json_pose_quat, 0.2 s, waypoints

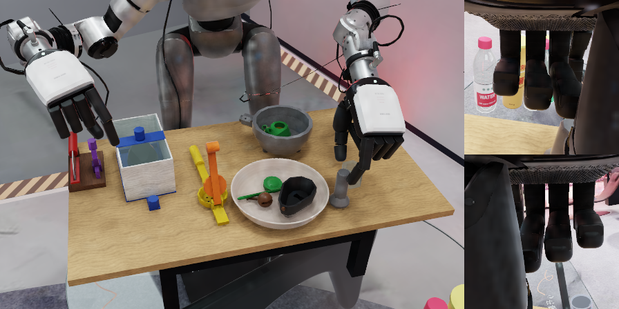R 209 -294 360, 15 39 -91, 91 31 29, 45, tips 6 83 207, -10 179 199, -14 78 131, -32 79 122, -51 87 115. L 303 134 268, -10 -56 -82, -99 14 2, 49, tips -54 -85 193, -71 -184 184, -50 -79 119, -66 -78 108, -83 -83 96. Camera 949 -281 874, -76 22 -62, 28 96 0
{"right": {"position": [0.209, -0.294, 0.360], "rotation": [0.045, -0.549, -0.809, -0.208], "gripper": 0.045, "thumb": [0.006, 0.083, 0.207], "index": [-0.010, 0.179, 0.199], "middle": [-0.014, 0.078, 0.131], "ring": [-0.032, 0.079, 0.122], "little": [-0.051, 0.087, 0.115]}, "left": {"position": [0.303, 0.134, 0.268], "rotation": [0.231, 0.627, -0.720, 0.185], "gripper": 0.049, "thumb": [-0.054, -0.085, 0.193], "index": [-0.071, -0.184, 0.184], "middle": [-0.050, -0.079, 0.119], "ring": [-0.066, -0.078, 0.108], "little": [-0.083, -0.083, 0.096]}}

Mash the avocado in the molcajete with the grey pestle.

{"right": {"rotation": [0.045, -0.549, -0.808, -0.208], "gripper": 0.054, "thumb": [0.006, 0.084, 0.207]}, "left": {"position": [0.303, 0.131, 0.255], "rotation": [0.229, 0.626, -0.722, 0.185], "gripper": 0.058, "index": [-0.071, -0.183, 0.185]}}
